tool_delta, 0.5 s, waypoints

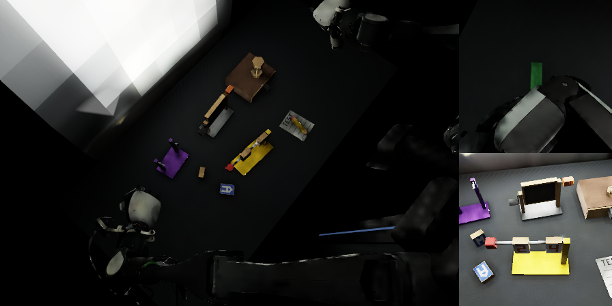R 317 820 632, -20 98 -8, -36 0 93, 53, tips -47 -111 68, -47 -33 74, -30 -74 2, -42 -74 -12, -52 -71 -29. L -294 951 101, -40 91 11, 30 1 95, 11, tips 12 -87 75, 12 -49 76, 18 -73 14, 36 -72 6, 55 -70 -2. Camera 1011, 0 96 29, 100 0 0

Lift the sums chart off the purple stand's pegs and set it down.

R500500500500500500507t500500500i500499500 L501500502500501500523
